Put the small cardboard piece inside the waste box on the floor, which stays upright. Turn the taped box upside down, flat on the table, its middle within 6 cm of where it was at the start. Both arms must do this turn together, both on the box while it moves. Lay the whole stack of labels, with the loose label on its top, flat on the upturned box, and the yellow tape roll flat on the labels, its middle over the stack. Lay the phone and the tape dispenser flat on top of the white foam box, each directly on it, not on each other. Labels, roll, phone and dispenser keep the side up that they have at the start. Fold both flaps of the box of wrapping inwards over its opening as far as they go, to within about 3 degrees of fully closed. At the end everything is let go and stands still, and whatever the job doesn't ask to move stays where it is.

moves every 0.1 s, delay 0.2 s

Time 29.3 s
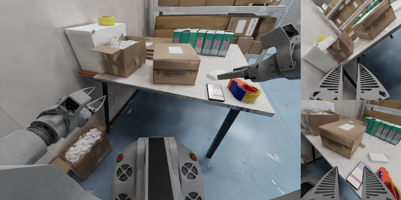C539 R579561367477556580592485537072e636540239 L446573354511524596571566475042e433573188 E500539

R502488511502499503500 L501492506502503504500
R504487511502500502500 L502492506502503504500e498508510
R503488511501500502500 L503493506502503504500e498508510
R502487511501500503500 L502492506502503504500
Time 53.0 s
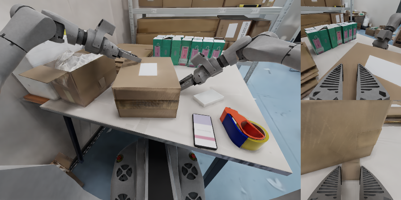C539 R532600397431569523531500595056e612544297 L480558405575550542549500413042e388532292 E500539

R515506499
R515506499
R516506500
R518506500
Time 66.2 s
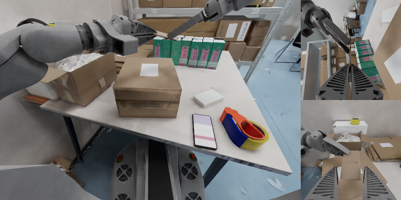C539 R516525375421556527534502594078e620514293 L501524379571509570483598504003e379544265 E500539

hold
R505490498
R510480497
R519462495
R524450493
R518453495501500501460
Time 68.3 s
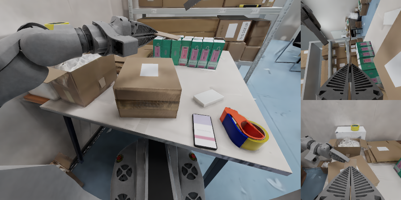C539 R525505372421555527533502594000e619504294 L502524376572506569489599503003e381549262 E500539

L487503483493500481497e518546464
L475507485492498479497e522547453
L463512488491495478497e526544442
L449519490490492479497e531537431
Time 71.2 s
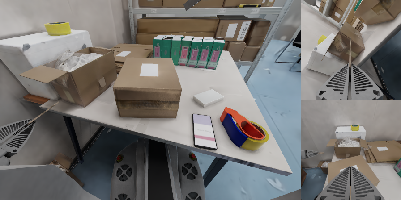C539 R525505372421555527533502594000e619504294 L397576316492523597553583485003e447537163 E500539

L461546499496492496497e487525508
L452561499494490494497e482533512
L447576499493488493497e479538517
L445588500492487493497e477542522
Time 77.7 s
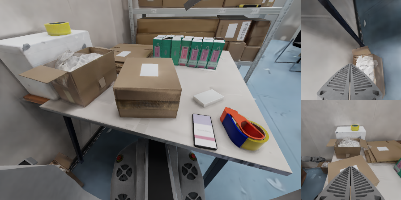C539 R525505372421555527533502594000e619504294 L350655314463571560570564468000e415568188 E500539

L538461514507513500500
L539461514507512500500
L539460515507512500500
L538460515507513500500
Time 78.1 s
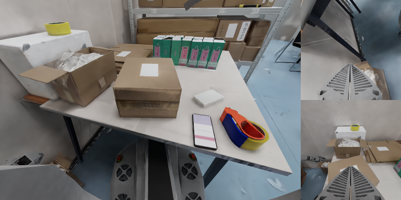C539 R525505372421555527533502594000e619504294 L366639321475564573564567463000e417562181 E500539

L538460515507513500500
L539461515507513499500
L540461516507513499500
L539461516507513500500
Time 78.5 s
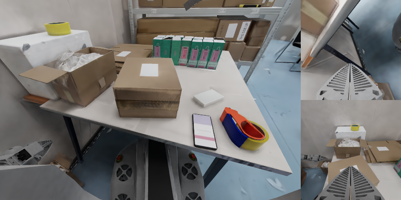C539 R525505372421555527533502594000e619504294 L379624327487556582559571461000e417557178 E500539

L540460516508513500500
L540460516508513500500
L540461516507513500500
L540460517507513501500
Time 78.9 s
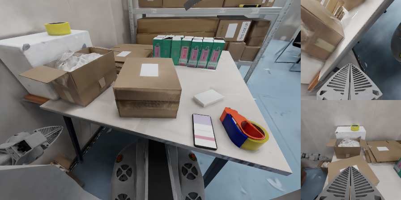C539 R525505372421555527533502594000e619504294 L397606335504545589552575459000e415554177 E500539

L540459518508513501500
L540458518508513500500
L539458518508513500500
L539459518508513501500
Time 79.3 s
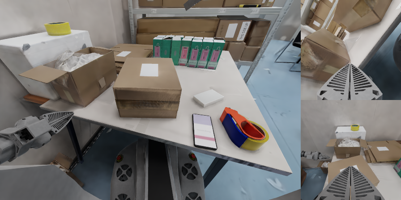C539 R525505372421555527533502594000e619504294 L413590342520536591545580459000e411555180 E500539

L540458518508513501500
L540458518508513500500
L540458518508513500500
L539459518508513501500
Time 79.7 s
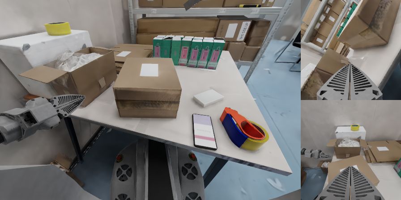C539 R525505372421555527533502594000e619504294 L426576348535527590539583460000e405557186 E500539

L539459518509513501500
L539459518509513500500
L539458518508513500500
L538457518508513501500
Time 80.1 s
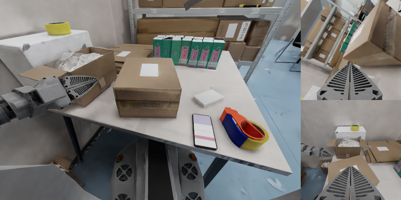C539 R525505372421555527533502594000e619504294 L445557356552515584532588464000e394560201 E500539

L538458518509512501500
L538458518509512501500
L538456519509512501500
L537455519509512501500
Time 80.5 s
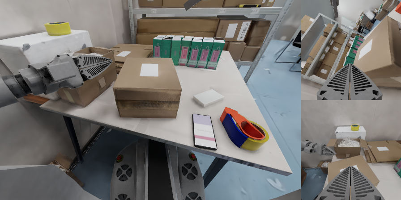C539 R525505372421555527533502594000e619504294 L460542363567506574527591468000e386559220 E500539

L536454519510512501500
L536453519510512501500
L535451519510512501500
L534449519511512501500
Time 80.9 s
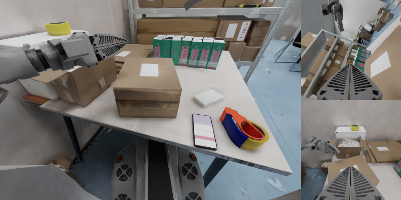C539 R525505372421555527533502594000e619504294 L477527370579499561522594474000e380552242 E500539

L533446519512511500500
L517457512509506500500
L503472504506501500500
L499494501
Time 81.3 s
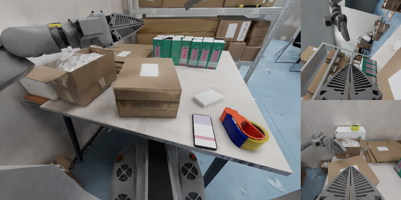C539 R525505372421555527533502594000e619504294 L491512376588493547518596480000e379543264 E500539

hold
L500500501e500499501
L501500504502499502500e500498503
L504499508504498504500e501496507
L506497511507498505500e502494510
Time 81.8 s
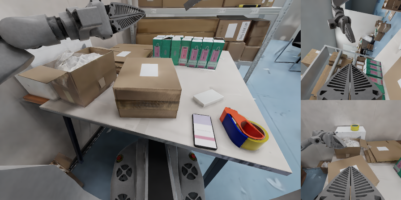C539 R525505372421555527533502594000e619504294 L491508377588491546518597484000e379542268 E500539

L507494515509497506500e502491513
L508491517512496508500e502489515
L509487518514495510500e502486516
L509484520516495511500e503483518
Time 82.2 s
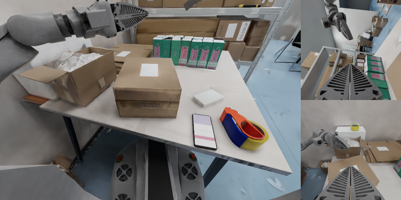C539 R525505372421555527533502594000e619504294 L495508381587494548510599494000e380540272 E500539

L509481522518495511500e503480519
L509477522521495512500e504477519
L510473521523495514500e504475518
L509470520524495515500e504472518
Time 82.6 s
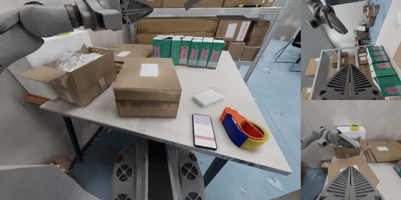C539 R525505372421555527533502594000e619504294 L498506389585497553496599512000e381534278 E500539

L508466519525495516500e505469516
L506464518526495517500e505466513
L505461517528495518500e505464511
L503460515528496519500e505463508
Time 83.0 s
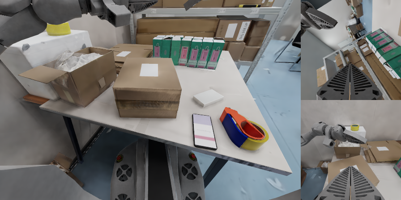C539 R525505372421555527533502594000e619504294 L503498398581498558470584544000e383523285 E500539

L500458514528496519500e505462505
L498458512528496520500e504461501
L495458510528495521500e504462498
L491456508528495521500e503463494
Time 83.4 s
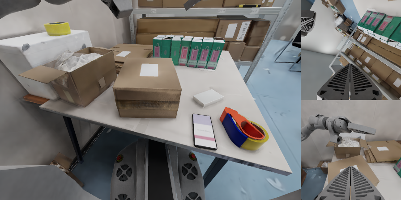C539 R525505372421555527533502594000e619504294 L505487405578499562447551568000e385509288 E500539

L489459508526496521500e503464492
L485459507525495521500e503465490
L482460506523495521500e503467487
L480462505522495520500e503470486
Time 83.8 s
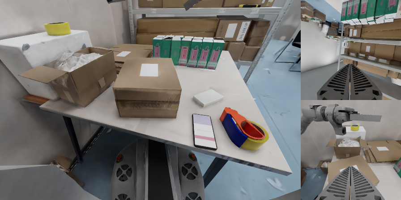C539 R525505372421555527533502594000e619504294 L502478409575501566435512575000e387497287 E500539

L477465506520494520500e502473485
L476466504518494518500e502476484
L475469503515494517500e502478484
L475471502514495515500e501481485
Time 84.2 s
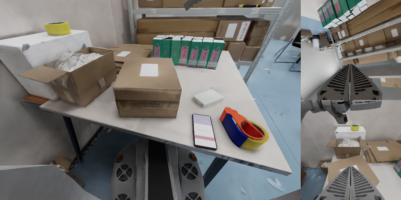C539 R525505372421555527533502594000e619504294 L494467413569504573433466565000e388484282 E500539

L476474502512495513500e501484486
L479476501510495511500e501487488
L482479500508496509500e501490490
L486486501505497507500e501493493
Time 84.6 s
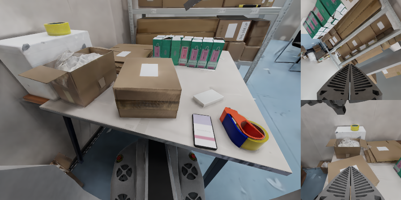C539 R525505372421555527533502594000e619504294 L484459414562505578438442553000e388478277 E500539

L491491501503498504500e500496496
L496496501e500498498
L498500501
hold
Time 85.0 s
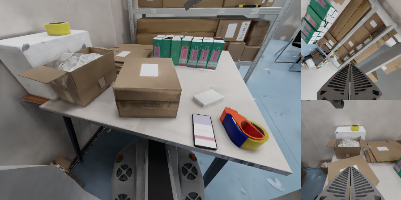C539 R525505372421555527533502594000e619504294 L480454414559505581442434547000e389475274 E500539

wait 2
B502501495
B503503489
B504506484
B505508481
B506510480
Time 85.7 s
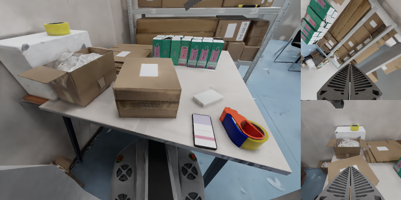C539 R525505372421555527534502594000e618504294 L480454415559505580442433547000e388475275 E500539

B506511480
B506511480
B506511480
B506511480
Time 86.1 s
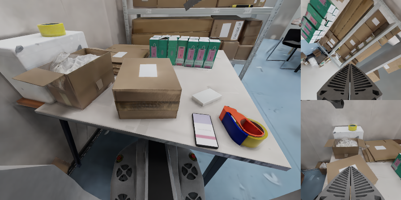C538 R533501375421555528535502594000e625501296 L488451419560505580443433548000e395471280 E500539

B506511480
B506511480
B506511480
B506511480
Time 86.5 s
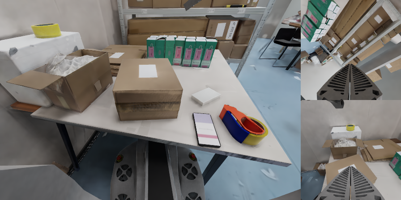C539 R527504373421555526533502594000e621504296 L481453416558505581442433546000e391474275 E500539

B506511480
B506511480
B506511480
B506511480
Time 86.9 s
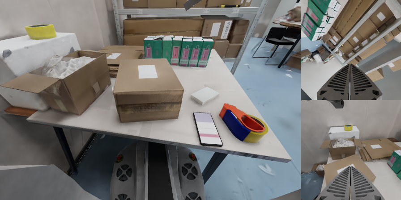C539 R533507374421555528535502594000e625507295 L488456418560505580442433548000e395477278 E500539

B506511480
B506511480
B506511480
B505511480
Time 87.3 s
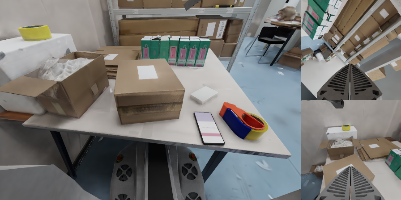C539 R529508371421555528535502594000e621507292 L484457415560505580442433547000e391478275 E500539

B505511480
B505511480
B506511480
B506511480
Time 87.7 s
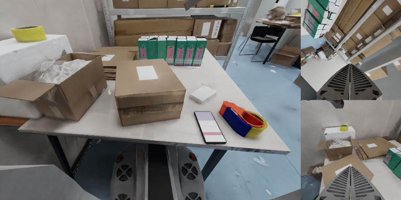C539 R528504374421555527533502594000e621504297 L482453417559505581442433547000e391474277 E500539

B506511480
B506511480
B505511480
B505511480
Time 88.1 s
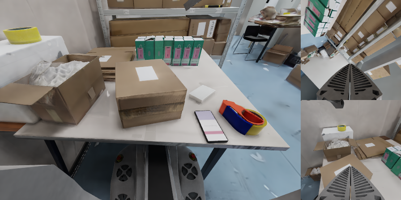C539 R531503373421555527533502594000e624503296 L485452416559505581442433547000e394473275 E500539

B505512480
B505512480
B506512480
B506511480
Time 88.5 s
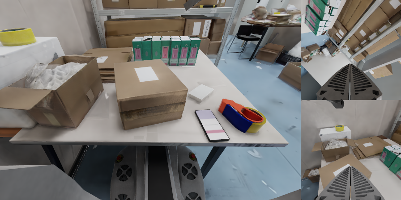C539 R531503375421555527534502594000e625502298 L486452419559505581442433547000e395473278 E500539

B506511480
B506511480
B505511480
B505512480
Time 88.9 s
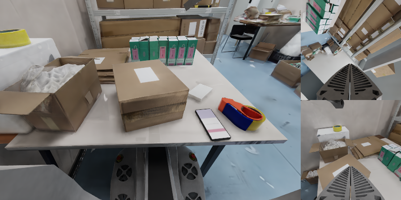C539 R528504373421555527534502594000e621503295 L482453417559505580442433547000e391474277 E500539

B505512480
B505512480
B505512480
B505511480
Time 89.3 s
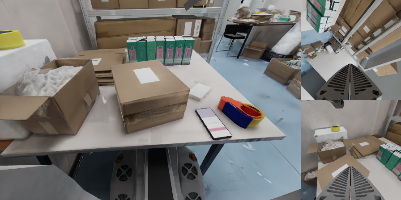C538 R529503375421555527533502594000e623503298 L483453418559505581442433547000e393473278 E500539

B505511480
B506511480
B506511480
B506512480
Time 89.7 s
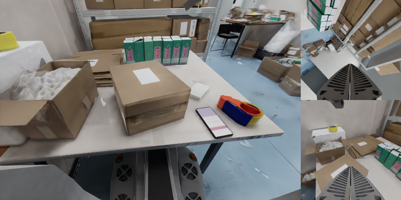C540 R531509376421555527534502594000e623508297 L485458419559505580442433547000e393479279 E500539

B505512480
B505512480
B505512480
B505512480
